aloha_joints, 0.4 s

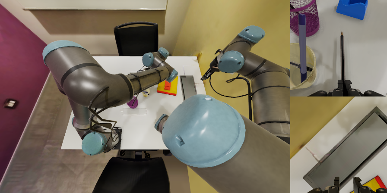R joints 51 -96 113 -107 -90 -85, 419 -434 216, 0 0 -100, -72 69 0, 26. L joints 43 -59 91 -92 -84 7, 463 -4 55, -25 43 -87, 84 55 3, 7. Camera 71 -14 764, 35 0 -94, 0 -100 0
[0.743, -1.035, 1.583, -1.608, -1.463, 0.127, 0.08, 0.888, -1.668, 1.969, -1.873, -1.575, -1.491, 0.30]

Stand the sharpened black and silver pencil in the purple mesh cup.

[0.656, -1.477, 1.896, -1.818, -1.375, -0.196, 0.00, 0.888, -1.668, 1.969, -1.873, -1.575, -1.491, 0.30]
